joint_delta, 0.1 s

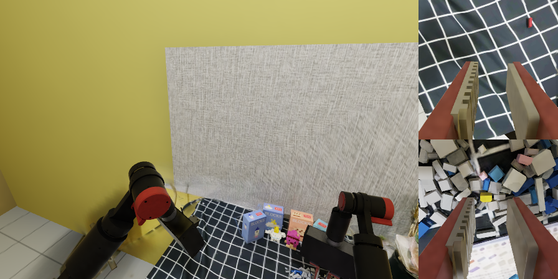R joints 141 -96 -72 -74 -21 121 20, 497 -340 35, -1 0 -100, -62 -79 0, 19. L joints -132 -111 137 -97 -19 118 -16, 490 55 181, 24 -25 -94, -73 -68 0, 17. Torso joints 480. Base. Camera 95 1 663, 92 0 -38, 0 -100 0

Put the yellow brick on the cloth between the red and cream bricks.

R497498500503500495500496 L500500500500500500500498 B500500500
